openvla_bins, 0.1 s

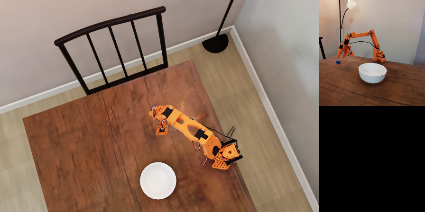R -13 29 1167, -22 4 98, 98 -4 22, 34. Camera 1198, 0 -22 -98

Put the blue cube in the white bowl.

128 125 133 128 129 129 77
